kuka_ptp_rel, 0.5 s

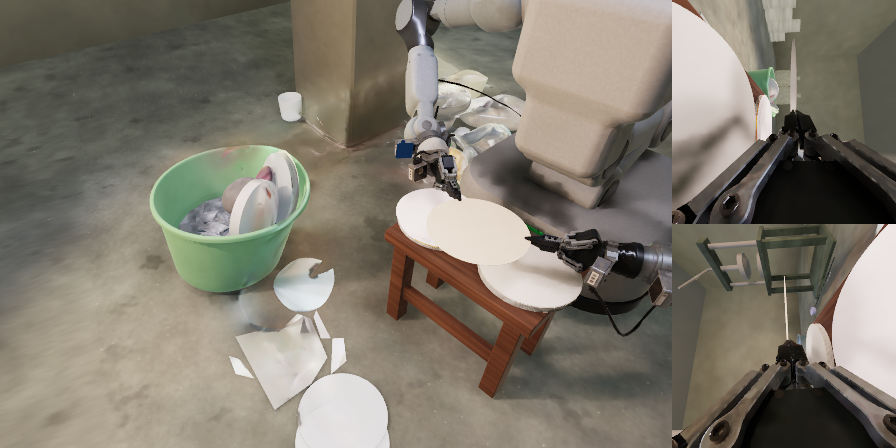R joints -92 25 1 117 116 -8 -36, 294 -76 99, 56 83 0, 0 0 -100, 2. L joints 101 -31 -19 -113 -112 23 36, 299 97 99, 50 -87 0, 0 0 100, 2. Camera 1022 328 698, -51 -56 -65, -74 67 0

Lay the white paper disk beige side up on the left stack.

R: PTP_REL {A1 -0.10, A2 0.03, A3 0.09, A4 0.00, A5 -0.04, A6 0.04, A7 0.01}
R: GRIP(15.4)
L: PTP_REL {A1 -0.59, A2 1.01, A3 1.17, A4 0.17, A5 -0.57, A6 -0.97, A7 0.54}
L: GRIP(0.0)
